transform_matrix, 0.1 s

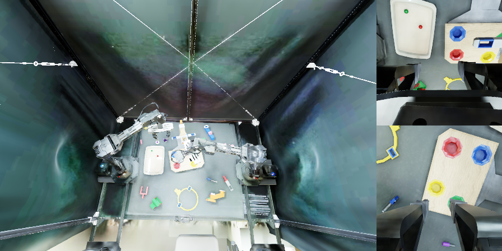R 47 -15 239, -9 13 -99, 88 47 -2, 24. L 154 168 273, -24 -3 -97, 19 -98 -2, 53. Camera -218 19 1240, 44 -2 -90, 1 -100 2
right matrix: -0.460 0.883 -0.088 0.047 0.875 0.468 0.127 -0.015 0.153 -0.018 -0.988 0.239; gripper: 0.024
left matrix: 0.950 0.193 -0.245 0.154 0.192 -0.981 -0.029 0.168 -0.246 -0.020 -0.969 0.273; gripper: 0.053

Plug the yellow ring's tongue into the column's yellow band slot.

right matrix: -0.522 0.850 -0.077 0.008 0.844 0.527 0.095 -0.017 0.122 -0.015 -0.992 0.218
left matrix: 0.950 0.195 -0.243 0.157 0.193 -0.981 -0.029 0.167 -0.244 -0.019 -0.970 0.272
